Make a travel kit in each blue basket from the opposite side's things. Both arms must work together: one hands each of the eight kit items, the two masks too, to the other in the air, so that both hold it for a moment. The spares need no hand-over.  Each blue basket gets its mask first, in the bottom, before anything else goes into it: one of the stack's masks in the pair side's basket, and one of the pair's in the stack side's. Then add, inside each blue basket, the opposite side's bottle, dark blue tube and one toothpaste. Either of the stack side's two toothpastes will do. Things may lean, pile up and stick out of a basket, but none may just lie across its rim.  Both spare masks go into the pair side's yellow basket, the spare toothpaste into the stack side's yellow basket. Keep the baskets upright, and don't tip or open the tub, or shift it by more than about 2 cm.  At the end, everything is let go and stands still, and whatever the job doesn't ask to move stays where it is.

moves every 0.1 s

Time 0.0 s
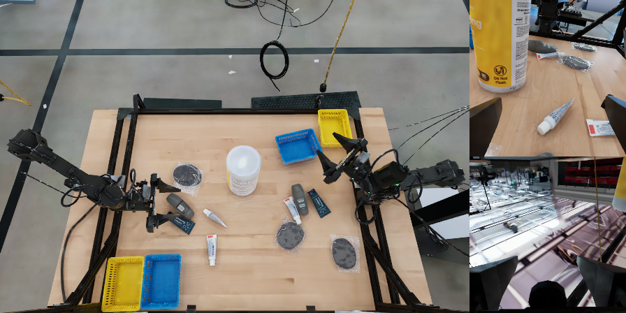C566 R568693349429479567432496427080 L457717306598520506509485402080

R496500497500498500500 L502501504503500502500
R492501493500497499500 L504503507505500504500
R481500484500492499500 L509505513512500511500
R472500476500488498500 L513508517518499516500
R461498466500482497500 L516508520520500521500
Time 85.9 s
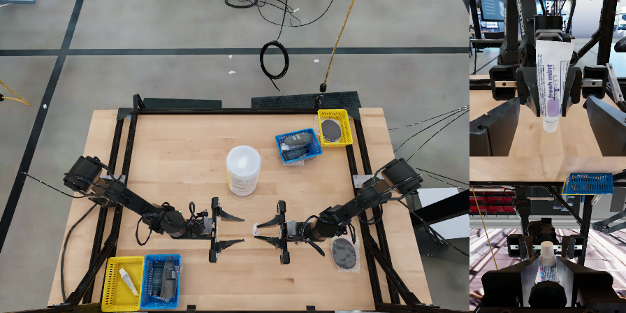C566 R513713283400499499501500400023 L507705282600500500500499400051

hold
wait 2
L505499500
L510500500
L517499500
L521500500
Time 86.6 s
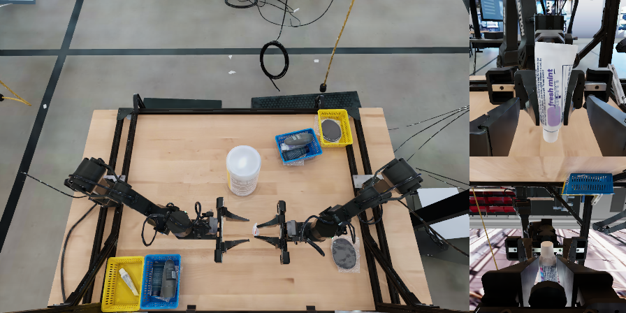C566 R513713283400499499501500400023 L511705283600500500500499400051

L519499500
L515500499
L509499499501500500460
L505500500501500500460
L502500500500500500461
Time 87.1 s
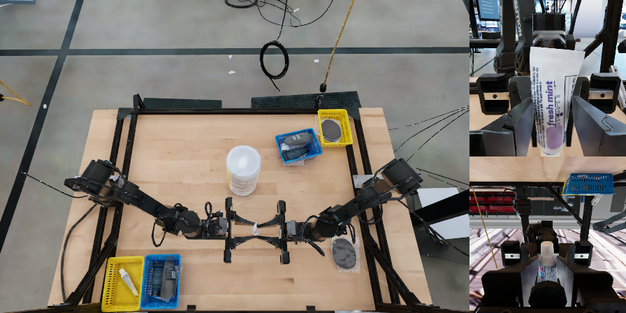C566 R513713283400499499501500400023 L517705282600500500500499400029

L501500500500500500472
L501500501500500500472
L500500500500500500472
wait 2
R500500500500500500524 L501499501
R500499500499500500524
R508500500500500500521 L492501500
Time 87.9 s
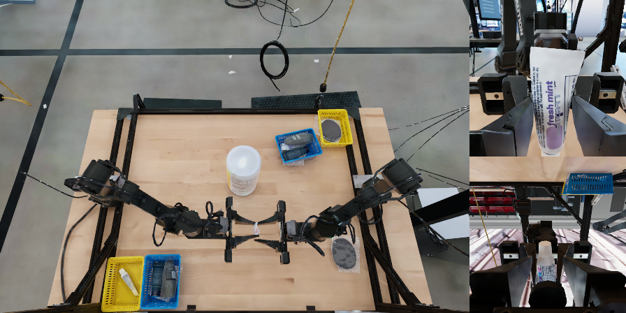C566 R514713283400499499501499400044 L517705283600501500500499400029

R516500500 L484501499
R533507497509495495500 L471510487507505507490
R546511496517490491500 L463518475513509514490
R548515495524485487534 L458523470519514520490
R544515495527483486534 L458523472522517523490
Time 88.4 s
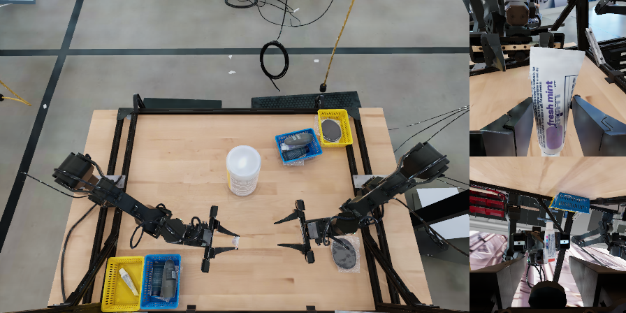C566 R532716282402513485518522404066 L501712274597522488484516403029

R538513496526482487522 L461518477523518523490
R534510496523481488505 L463517479523519522490
R531510497522481488500 L463514480523520522490
R532510496522480488500 L462514482523521522490
R534509497523477488500 L462513483523522522490
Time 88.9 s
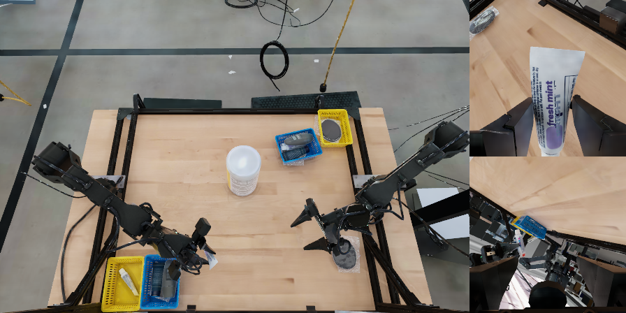C566 R549721280417544465555548432079 L481720264572565475443535426029

R536510497523475487500 L461514483523523523490
R540511496522472486500 L459514483523523523490
R541511496521471486500 L458514484523523523490
R545513497519469485500 L455514483523524524490
R548513497518468484500 L452515483522524524490
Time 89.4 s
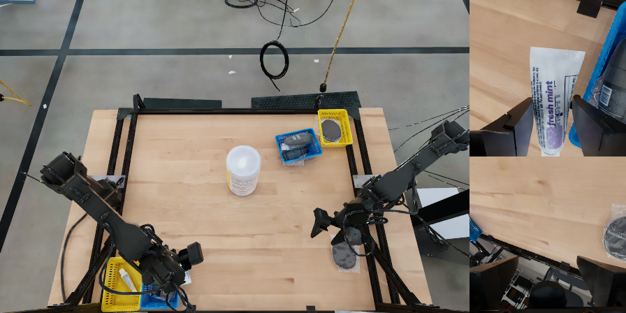C566 R569727279454576453588545487079 L460726256528595486408523469029

R551513497515470484500 L450515482520522523490
R553513496512472485500 L449516481518520521490
R541511497507481489500 L462512486513513514490
R527507498503489494500 L475507490507508508490
R512503500501496497500 L490503496503503503490
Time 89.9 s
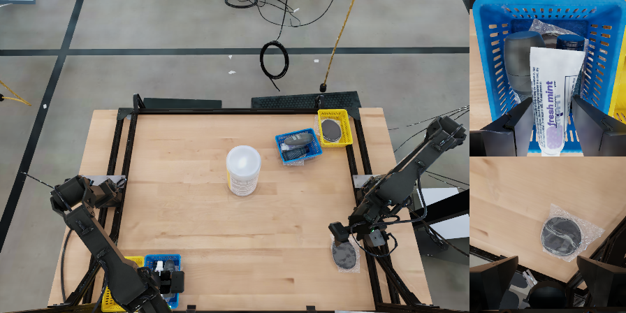C566 R589731278486588455593527524079 L441732249500600505400500496029

R504501500 L497501498
hold
hold
hold
R501508499502500499500 L500504500
R501515499505500497500 L500507499
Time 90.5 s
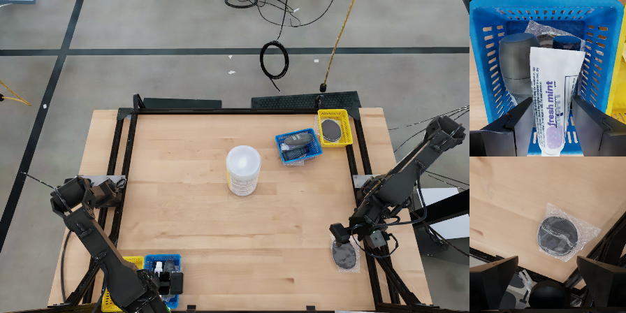C566 R589732278487588455593526525079 L441732248500600505400500496029

R501524499512500491500 L500512500
R501529499518500487500 L500514500
R501529498518500488500 L500511500
R501529498516500490500 L500507500
R501523498509500495500 L500503500500500500514
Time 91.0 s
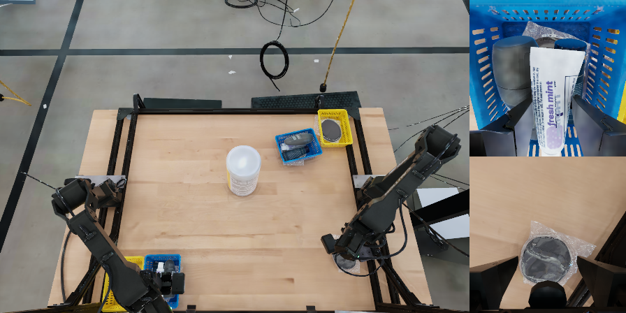C566 R590746278504598481596502529079 L441737248500600505400500496029

R500516498503500499500 L499502500500500500510
R500509499 L499501500500500500508
R500505500
R501502500500500500460
R501501500500500499460
